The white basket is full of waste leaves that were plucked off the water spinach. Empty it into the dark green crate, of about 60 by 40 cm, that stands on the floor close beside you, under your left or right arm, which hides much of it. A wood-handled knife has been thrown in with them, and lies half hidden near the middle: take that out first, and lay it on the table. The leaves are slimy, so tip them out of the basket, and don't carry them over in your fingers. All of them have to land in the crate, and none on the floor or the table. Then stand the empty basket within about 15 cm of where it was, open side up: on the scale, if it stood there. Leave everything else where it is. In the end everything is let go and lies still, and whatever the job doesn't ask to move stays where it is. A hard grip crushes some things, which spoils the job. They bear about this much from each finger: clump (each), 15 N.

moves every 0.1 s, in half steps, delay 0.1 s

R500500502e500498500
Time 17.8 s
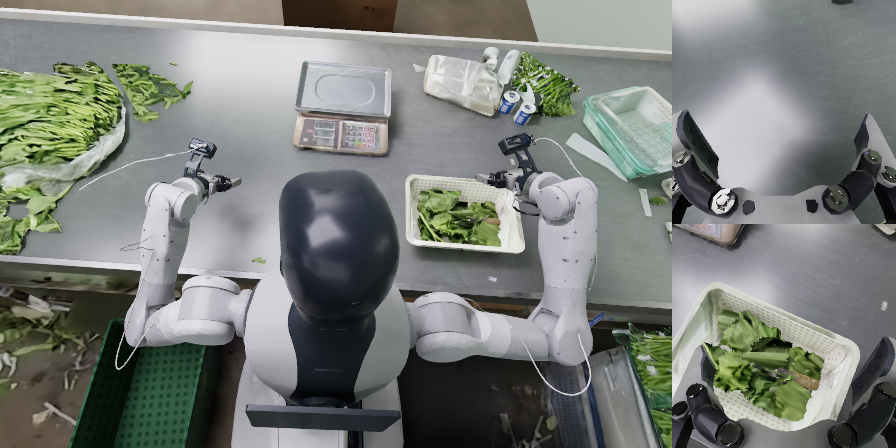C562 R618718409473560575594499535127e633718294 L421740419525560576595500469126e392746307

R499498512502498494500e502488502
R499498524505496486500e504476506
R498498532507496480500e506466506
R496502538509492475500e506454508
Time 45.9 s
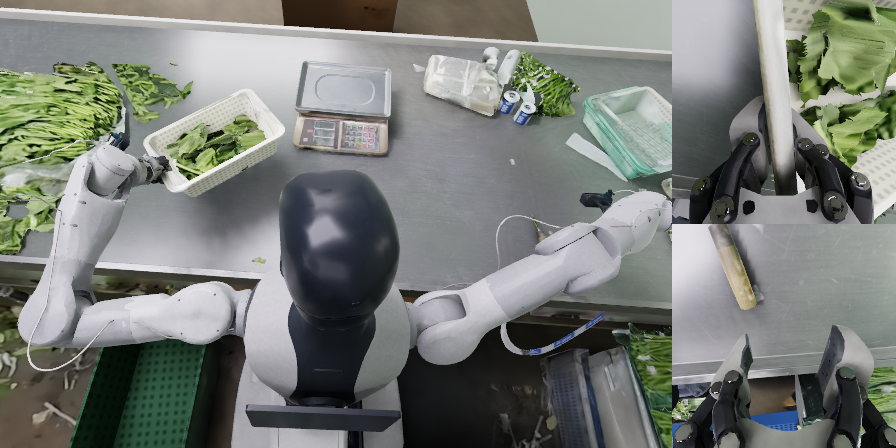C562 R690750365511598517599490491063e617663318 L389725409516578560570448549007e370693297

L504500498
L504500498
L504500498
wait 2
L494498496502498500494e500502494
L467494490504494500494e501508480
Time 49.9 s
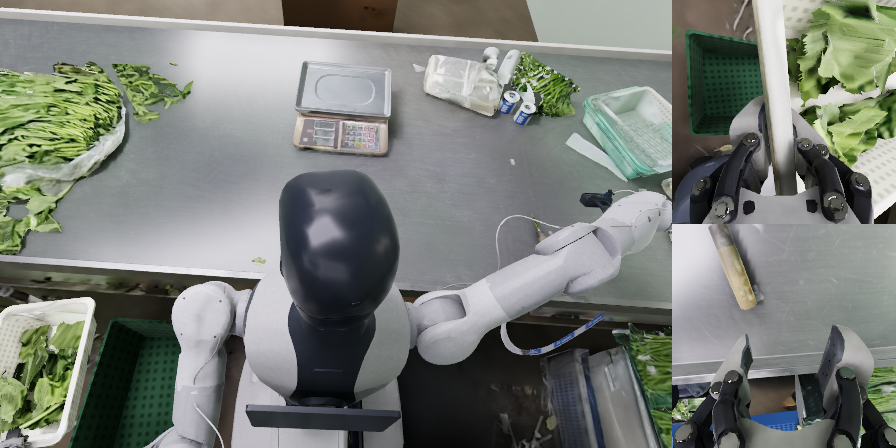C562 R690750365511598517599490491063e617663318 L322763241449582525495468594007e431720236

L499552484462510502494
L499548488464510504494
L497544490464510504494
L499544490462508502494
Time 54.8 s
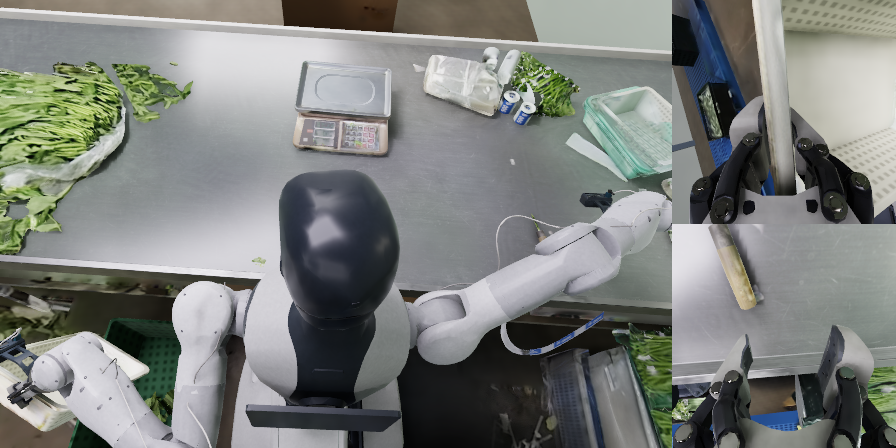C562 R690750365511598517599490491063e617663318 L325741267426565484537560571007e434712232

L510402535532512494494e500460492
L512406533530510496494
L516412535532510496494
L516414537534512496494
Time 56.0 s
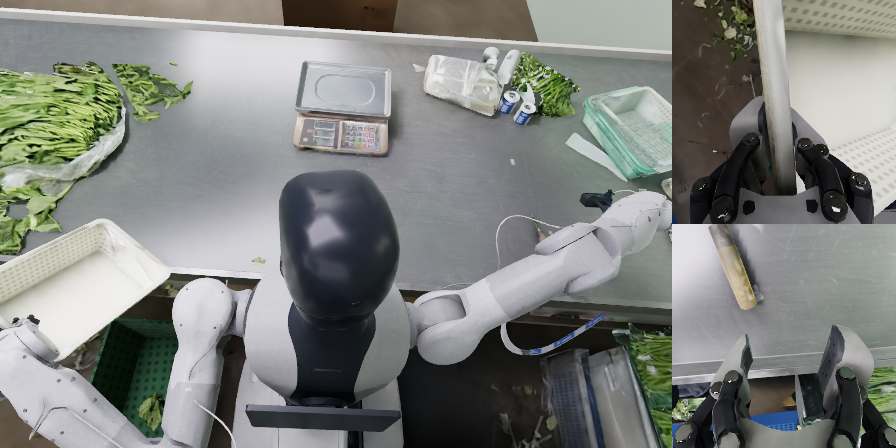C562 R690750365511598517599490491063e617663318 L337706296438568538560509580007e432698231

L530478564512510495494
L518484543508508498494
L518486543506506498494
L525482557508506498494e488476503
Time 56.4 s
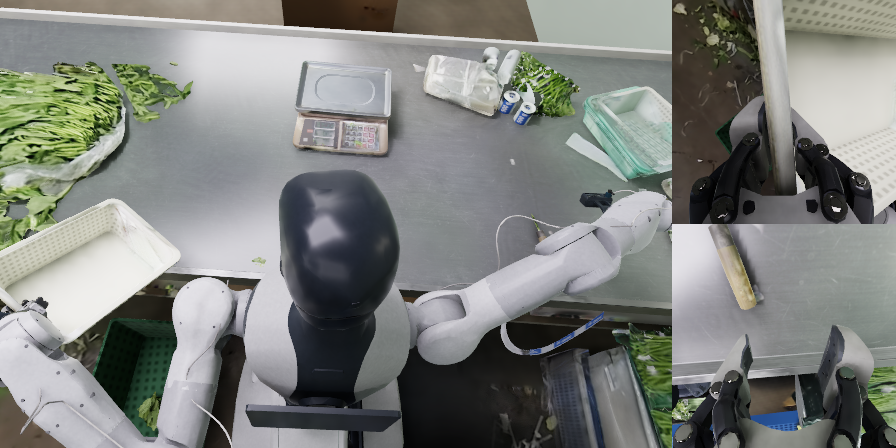C562 R690750365511598517599490491063e617663318 L342703306442567546563502577007e430695231

L532478568508510498494e482470503
L518488541502506498494
L518486543504508498494
L525482557506508496494
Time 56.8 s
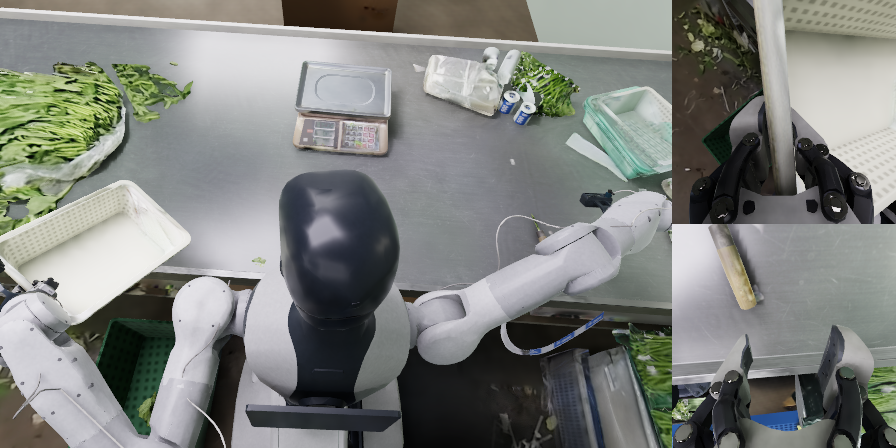C562 R690750365511598517599490491063e617663318 L347700317446566552567497574007e427692231

L530480566506510498494
L518486543504506500494
L520486543502506498494
L527482555504508496494
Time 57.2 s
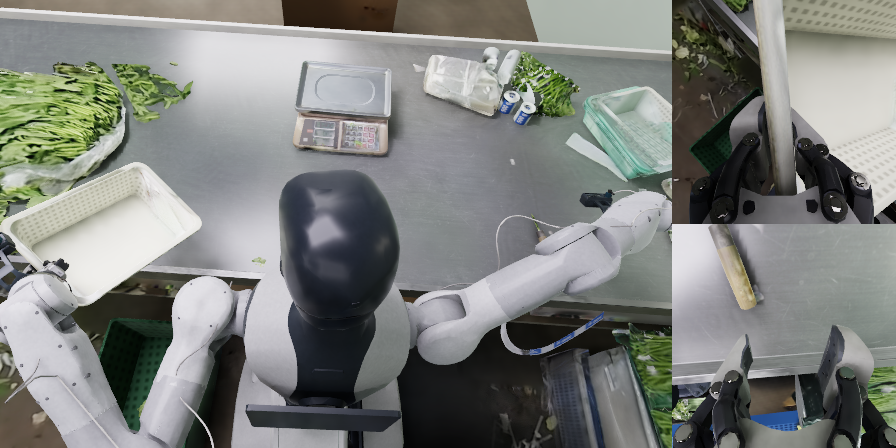C562 R690750365511598517599490491063e617663318 L351697326450566556570494571007e422690233

L534480566504510498494
L520486543502506500494
L522488543500508498494
L529484552502508496494
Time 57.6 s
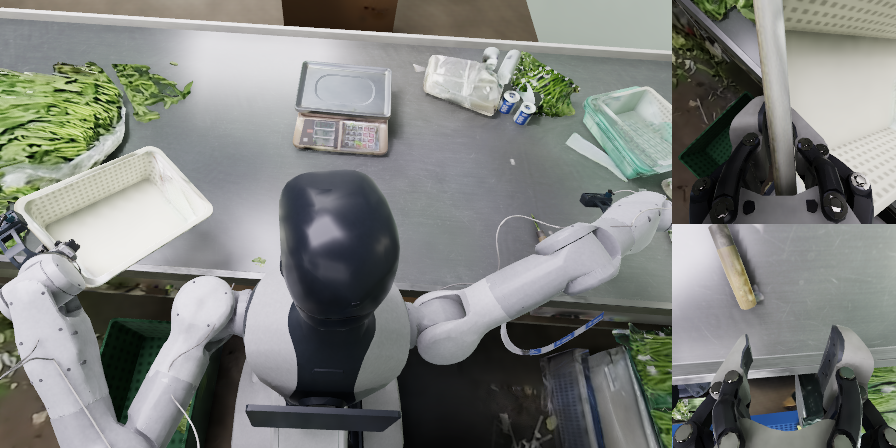C562 R690750365511598517599490491063e617663318 L356694337455566560574491566007e414685236

L536480564502510498494
L522486541502506500494
L522486541502506498494
L529482552502506498494
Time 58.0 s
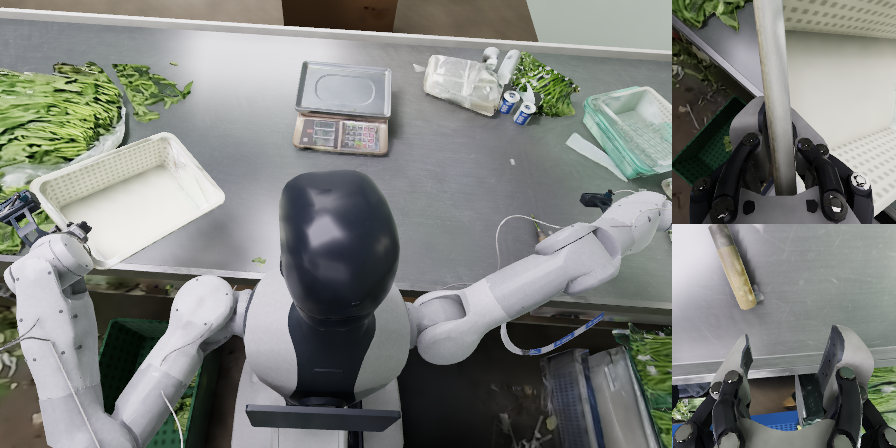C562 R690750365511598517599490491063e617663318 L361691346458566563577489563007e408682239

L536480564502510498494
L522486541502506500494
L522486541502506500494
L531482552502508498494
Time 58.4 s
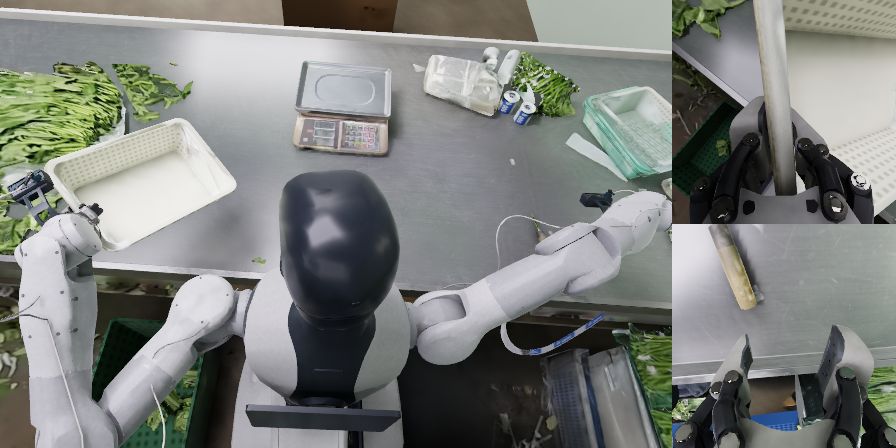C562 R690750365511598517599490491063e617663318 L367688357462565566580487559007e400677246

L540480564500510498494
L522484541
L520488535502504500494
L520486537502504498494
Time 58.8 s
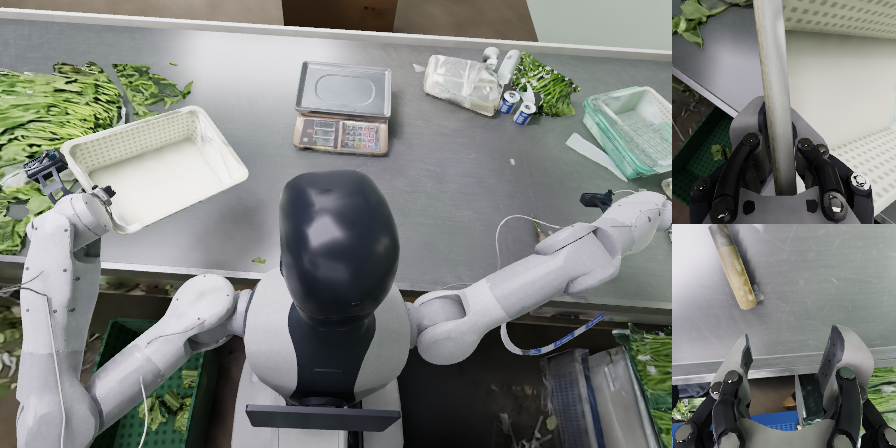C562 R690750365511598517599490491063e617663318 L373685366466565567582486555007e394673252

L524488539500506498494
L518490531
L513492523502504500494
L511492519
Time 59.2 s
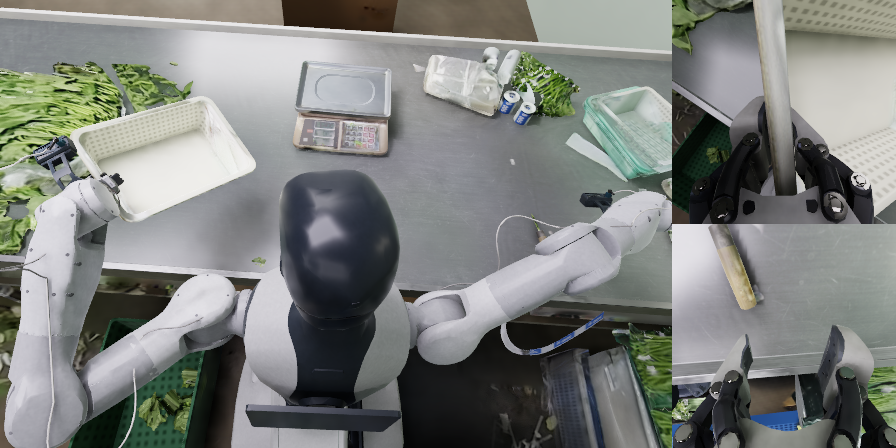C562 R690750365511598517599490491063e617663318 L377683372469566569584485552007e391670257

L509494516e500484508
L507494514e502482506
L503494510500502500494
L505494512
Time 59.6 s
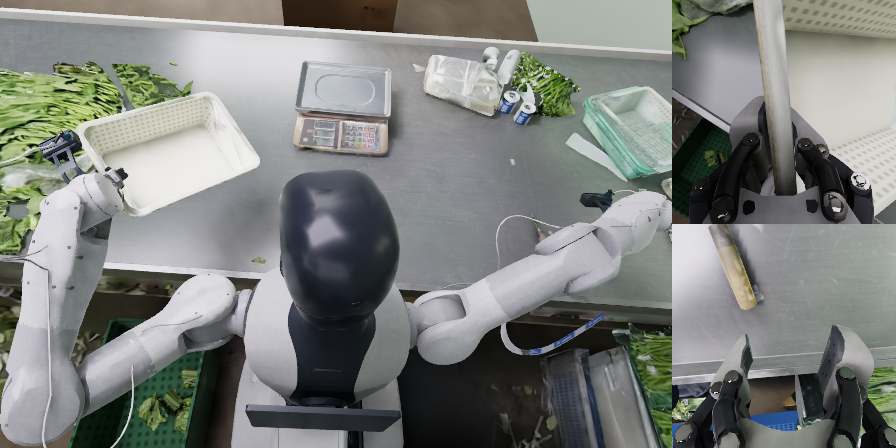C562 R690750365511598517599490491063e617663318 L379682375470565569584485551007e390668259

L507496512
L507496512
L502496508
Le506492498
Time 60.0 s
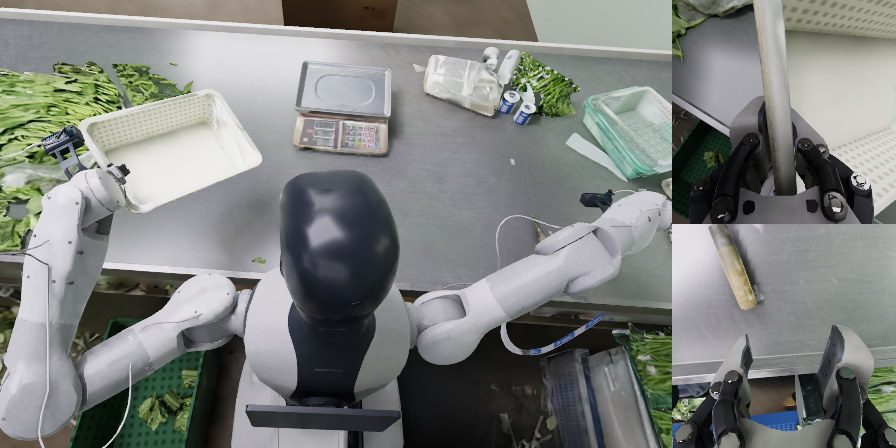C562 R690750365511598517599490491063e617663318 L380682377470565570585485551007e389667261

Le508492496
hold
hold
hold
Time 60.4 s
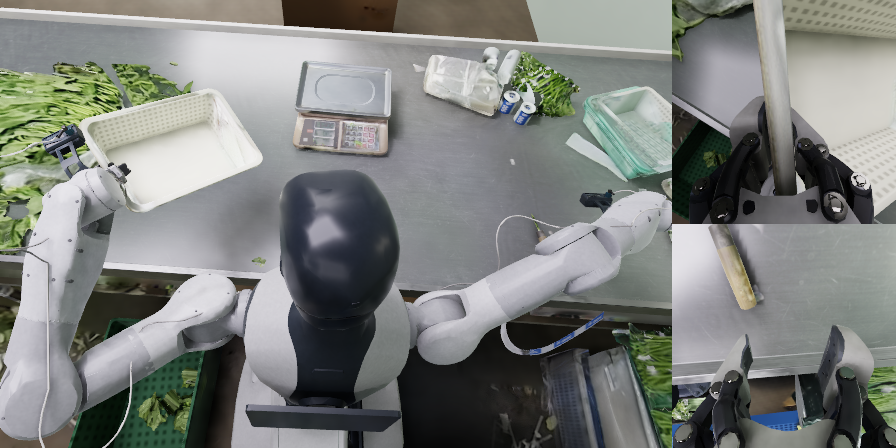C562 R690750365511598517599490491063e617663318 L380681377470565570585485551007e389666261

L500500502502502498494e498502500
L505502512504504494494e492506506
L511508523503504490494e483512515
L520512535505508486494e473518526
L527516547509512481494e468524532
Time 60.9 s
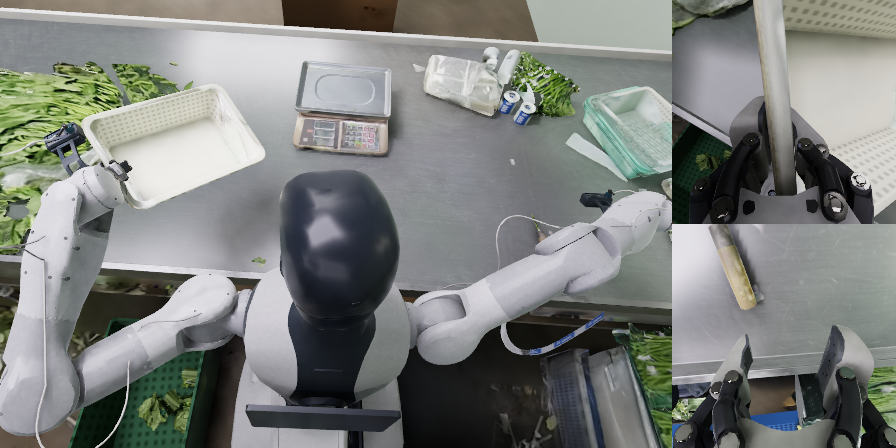C562 R690750365511598517599490491063e617663318 L382683381477565572585478547007e386668264

L533518556509514477494e462530542
L544520566509516473494e457534554
L554522573510516469494e458536564
L564524579508518467494e458540572
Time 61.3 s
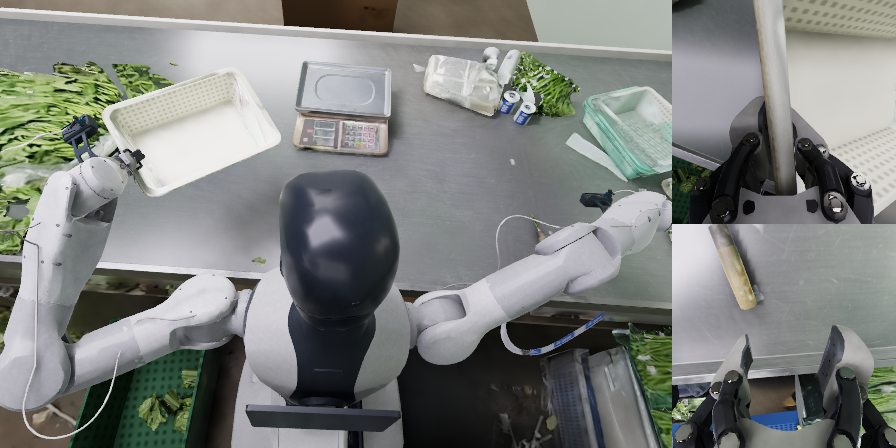C562 R690750365511598517599490491063e617663318 L390686395496562579584459536007e379674275

L579526584506520466494e461542586
L591526589506520464494e465542596
L605528588504520466494e474542606
L621532585500520466494e482540613
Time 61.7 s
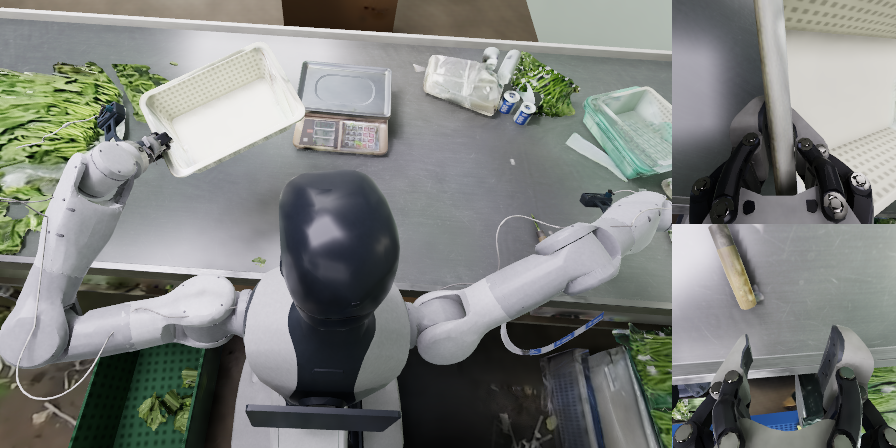C562 R690750365511598517599490491063e617663318 L405691410518557580577441525007e372681291

L639532582498522468494e493538623
L651534578494524470494e507532628
L664534569493524474494e519526631
L676536558491522478494e533522630
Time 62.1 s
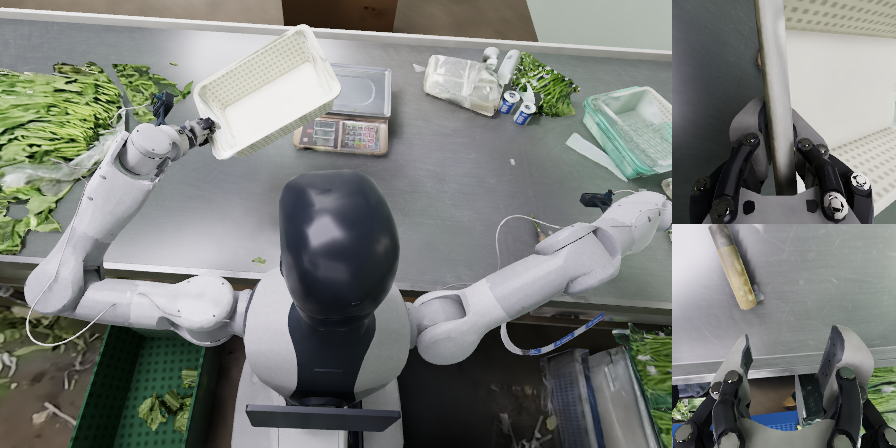C562 R690750365511598517599490491063e617663318 L437698429544551574563424515007e373689319

L687542542489522483494e547516630
L696544527487522487494e561508625
L699546511488522493494e575500620
L698550495488522501494e586494611
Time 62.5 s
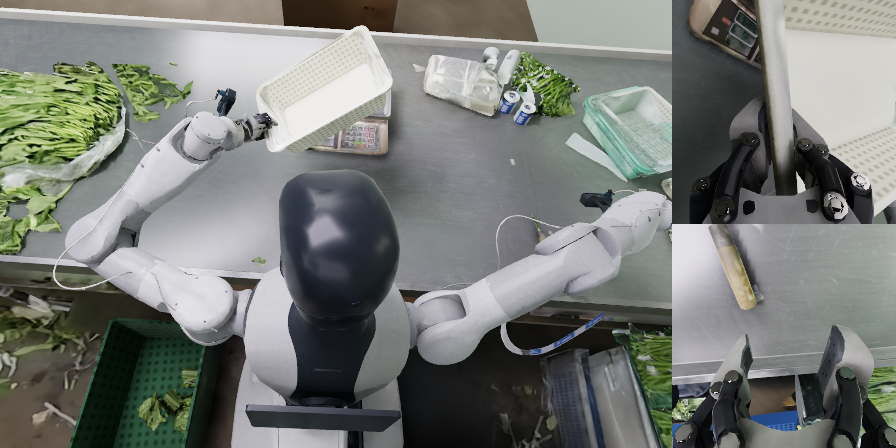C562 R690750365511598517599490491063e617663318 L475707436559552562557419513007e385691343

L693554481488522505494e596490603
L686556468490520509494e605484590
L676558456493518512494e608480576
L663562445495518516494e614478564
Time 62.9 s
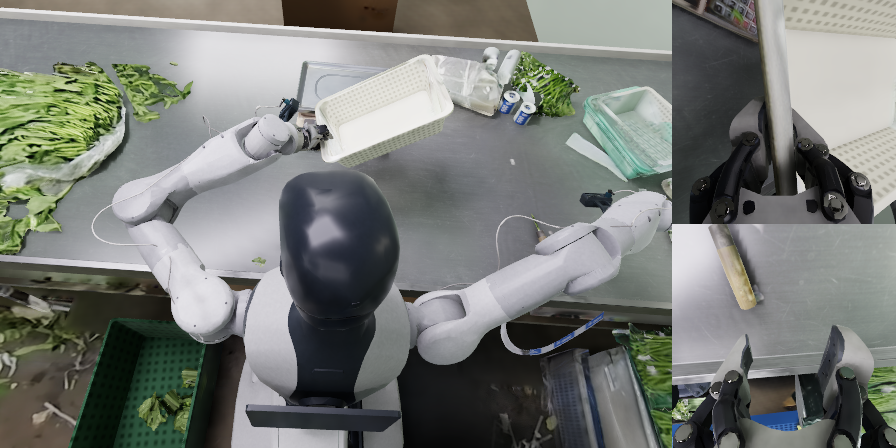C562 R690750365511598517599490491063e617663318 L508717431563558551562422512007e402690361

L649564438499518520494e613476552
L631564435503516522494e612474538
L614562433505514522494e610476528
L599560436505512522494e605478518
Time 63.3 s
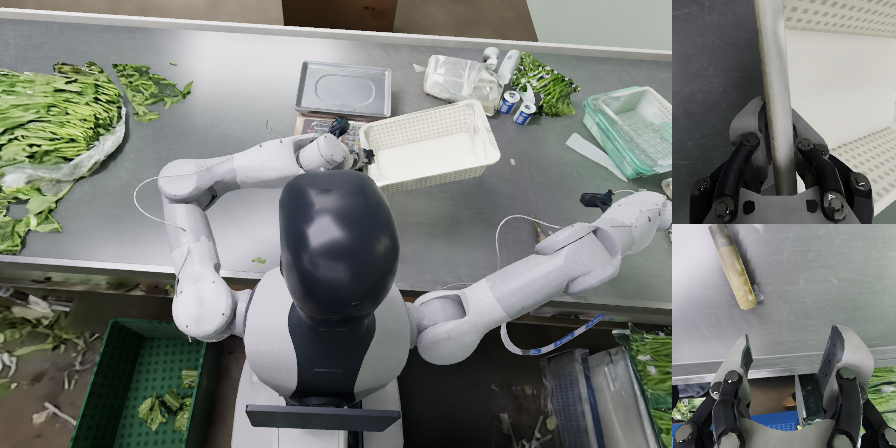C562 R690750365511598517599490491063e617663318 L540731418559568544574433504007e427685371

L585556439507512522494e599478508
L569552446509510522494e590480501
L557546451511508519494e580484498
L546540459511508515494e570486494
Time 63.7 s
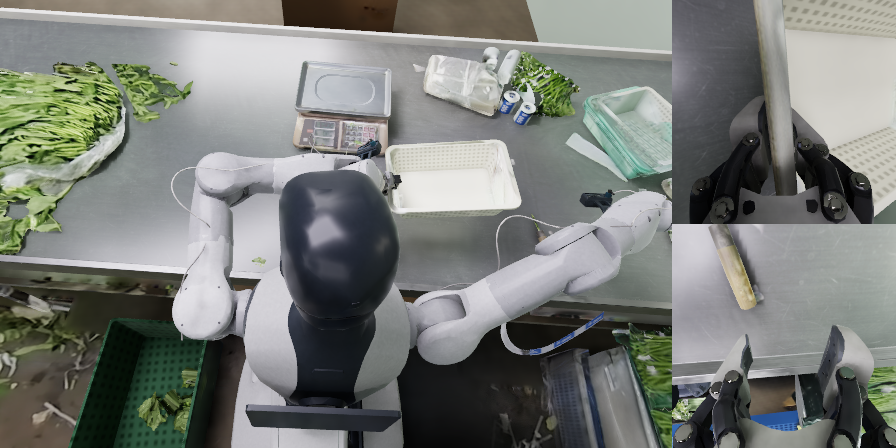C562 R690750365511598517599490491063e617663318 L554742407552573544583444496007e445681372

L536534466509506514494e556488491
L525526475509504512494e546492491
L517518481506504508494e532494494
L509510489504502504494e518496495
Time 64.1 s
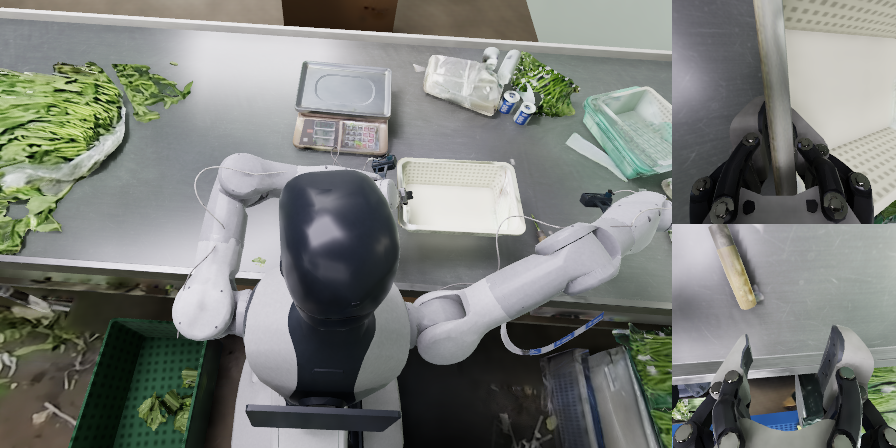C562 R690750365511598517599490491063e617663318 L560748401547575546587452490007e454680371

L504502498e508496498
hold
hold
hold
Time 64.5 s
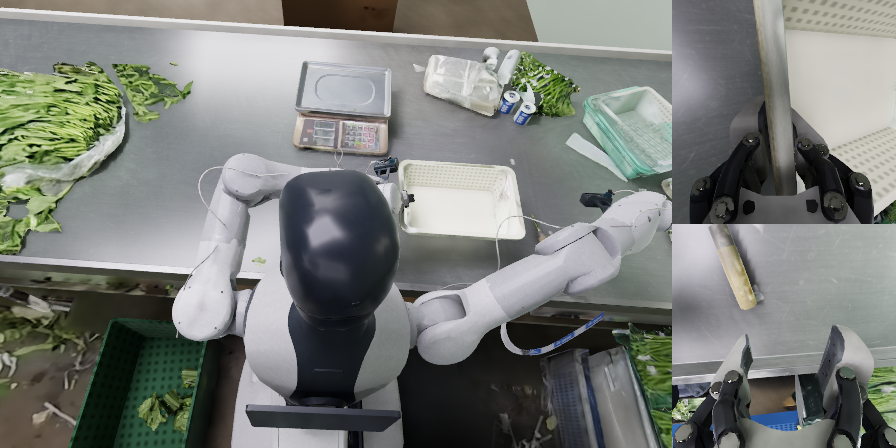C562 R690750365511598517599490491063e617663318 L560748400547575547587452489007e456679371

hold
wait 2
L512518499
L520538497
L522552497e536508492
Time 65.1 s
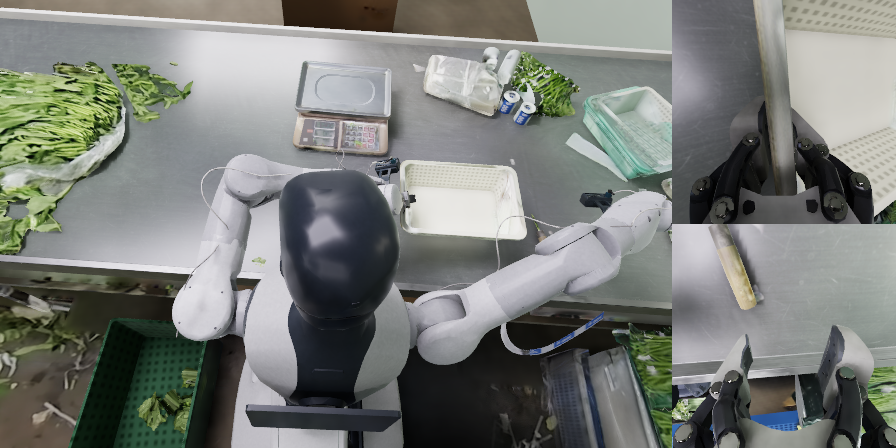C562 R690750365511598517599490491063e617663318 L562751400547574547587452489007e458680370

L518550499e535504490
L514540503
L510532501
L508526498
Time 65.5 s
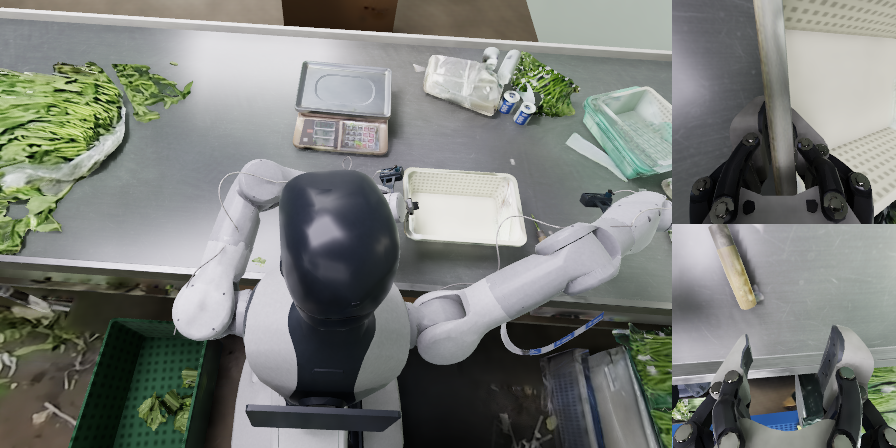C562 R690750365511598517599490491063e617663318 L566759400547575547587452489007e464682369

L504520500
L502518502
L500518500
L500516500
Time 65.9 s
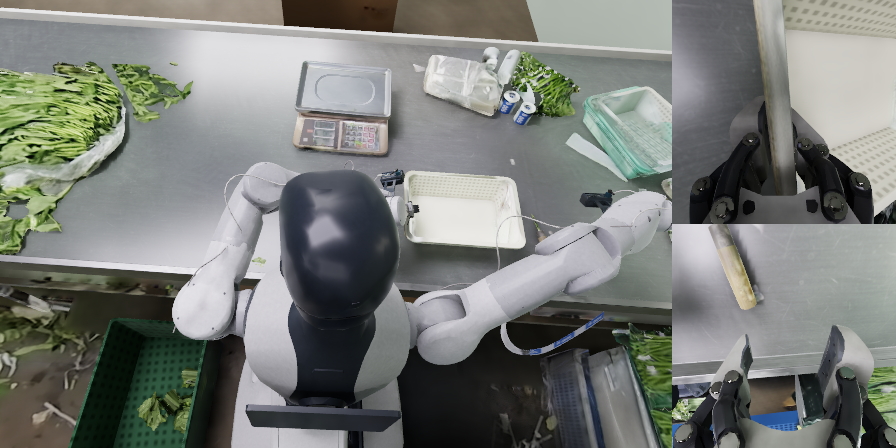C562 R690750365511598517599490491063e617663318 L566762400547575547587452489007e465685369

L500516500
L500516500
L500516500
L500510500
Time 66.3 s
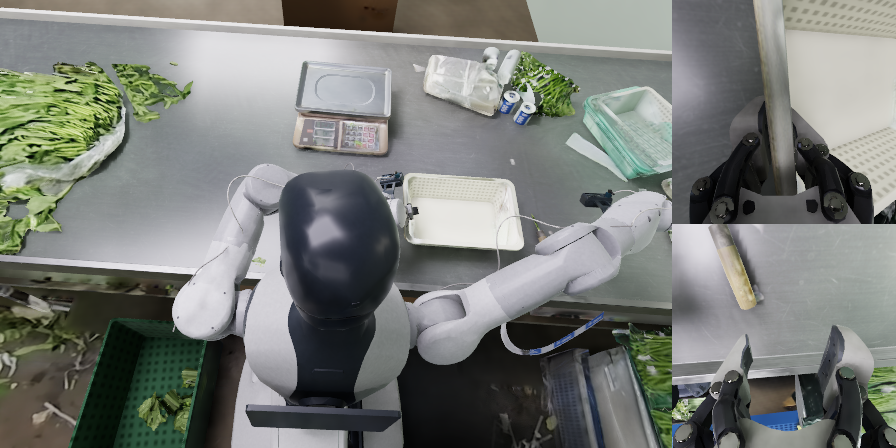C562 R690750365511598517599490491063e617663318 L566765400547575547587452489007e466686369

L500504500
hold
hold
L500502500500500500514
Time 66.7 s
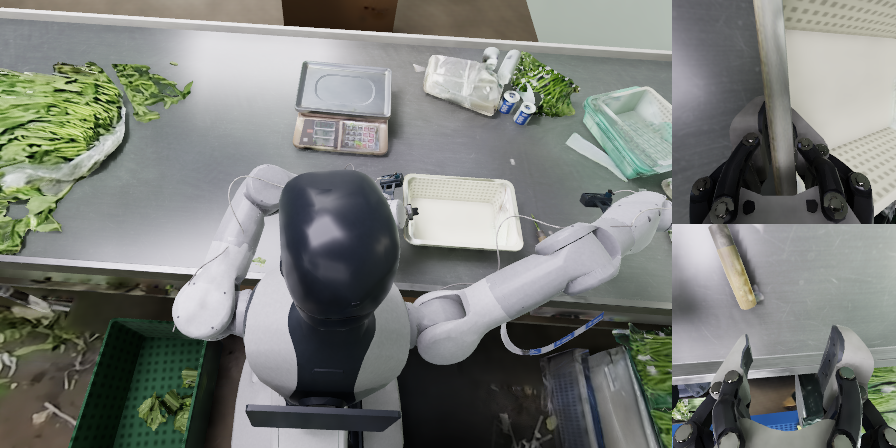C562 R690750365511598517599490491063e617663318 L566766400547575547587452489007e466686369

L500500500500500500511
L500500500500500500508
hold
hold
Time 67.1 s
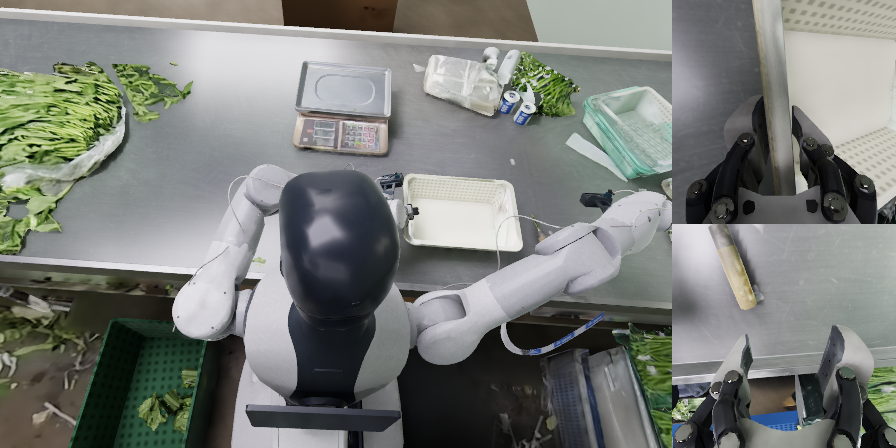C562 R690750365511598517599490491063e617663318 L567765400547574547587452489017e466687369

hold
L498500498500500500526
L498498496500500500526
L479468477498500500535
L460438462498500500522
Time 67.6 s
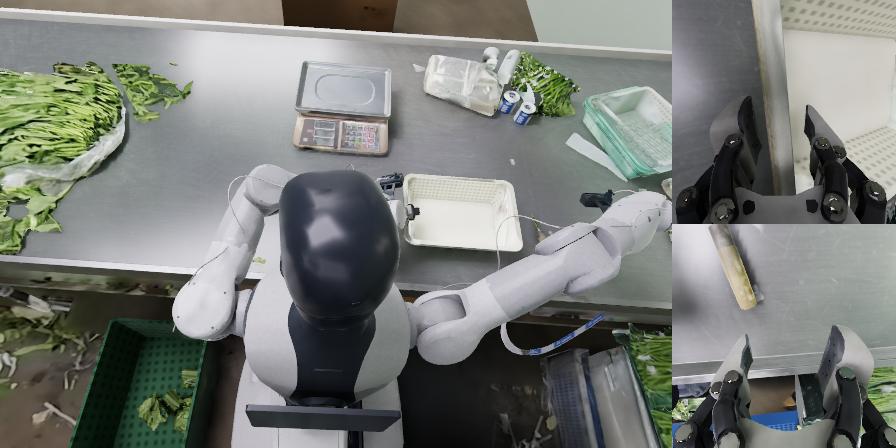C562 R690750365511598517599490491063e617663318 L565764398547575547587452490050e462684370

L448412467502502492523
L438408473501502486513
L439418483499500486514e416440497
L451432487499502488508e429446490
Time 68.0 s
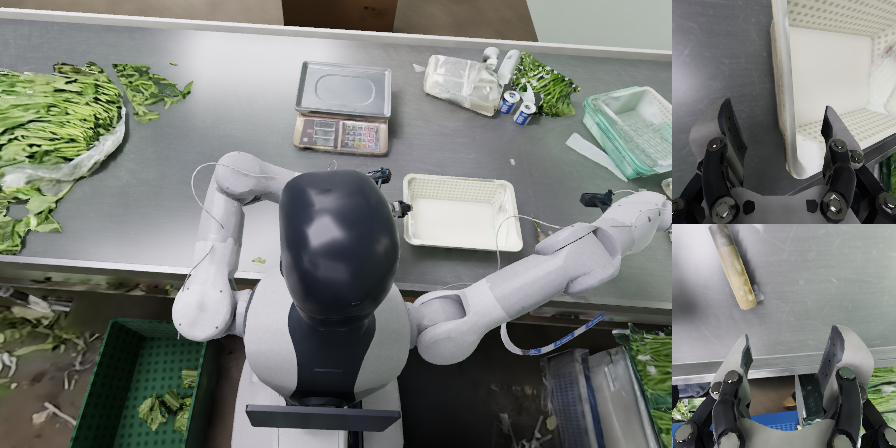C562 R690750365511598517599490491063e617663318 L555749393551572547584447490074e451678371

L472462496502502494505
L490488499
hold
hold
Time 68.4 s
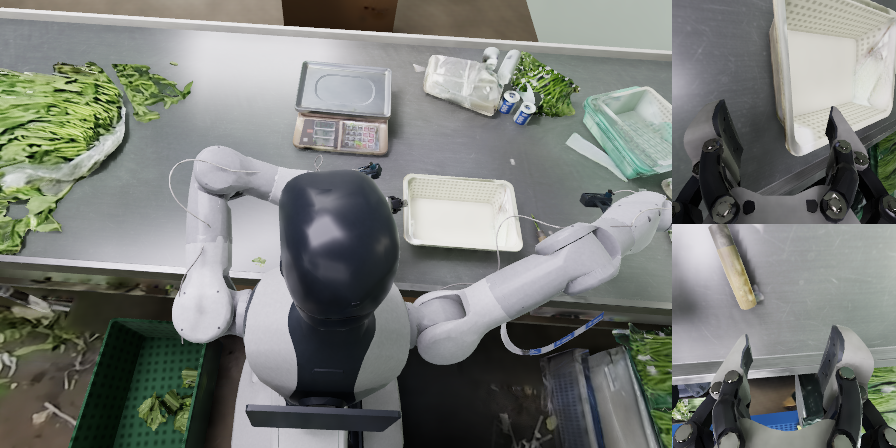C562 R690750365511598517599490491063e617663318 L550743392554570546582444490080e443672370

hold
hold
hold
hold
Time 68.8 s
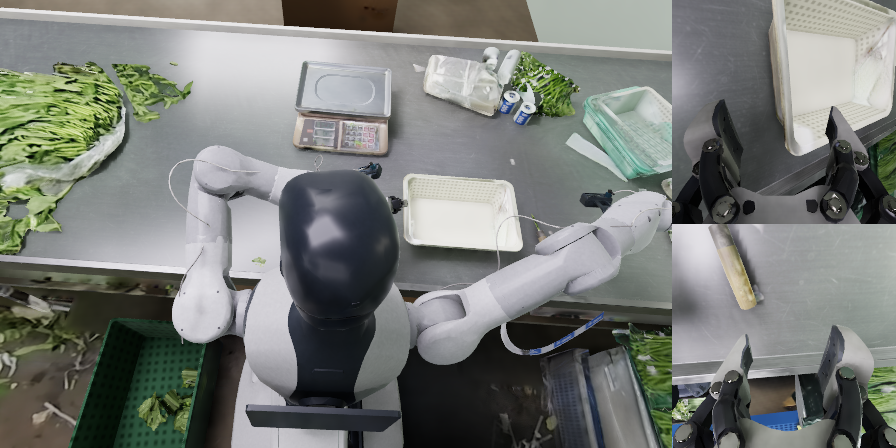C562 R690750365511598517599490491063e617663318 L550743392554570546582443489080e443672370

hold
hold
hold
hold
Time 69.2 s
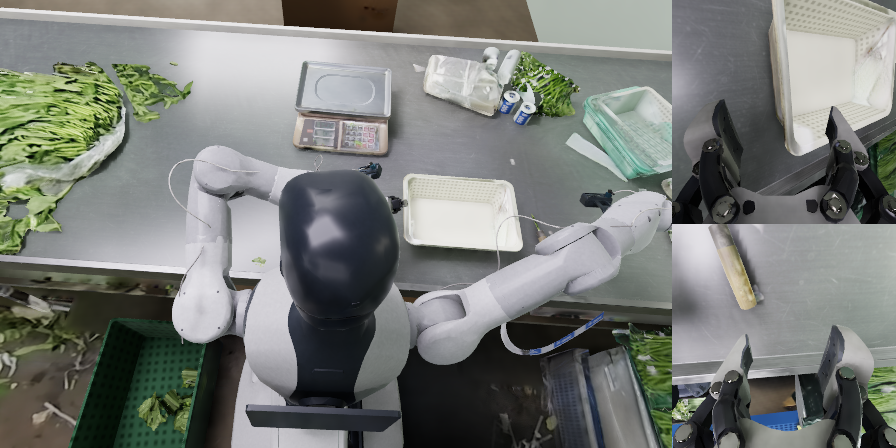C562 R690750365511598517599490491063e617663318 L550743392554570546582443489080e443672370

hold
hold
hold
hold
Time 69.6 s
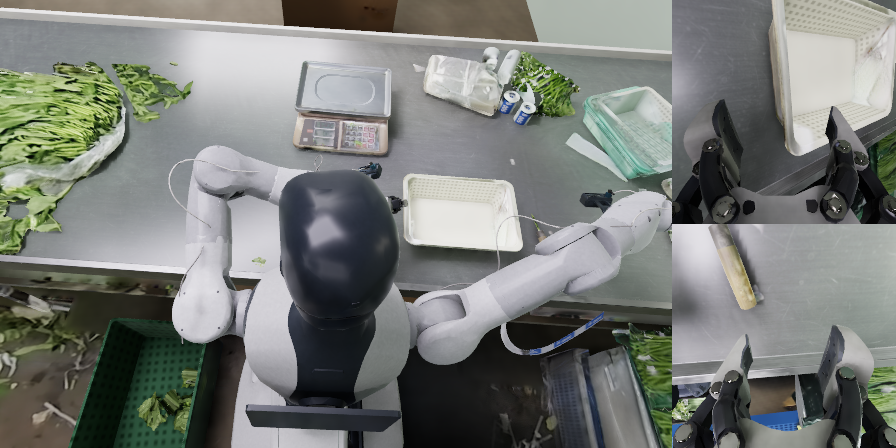C562 R690750365511598517599490491063e617663318 L550743392554570546582443489080e443672370

done
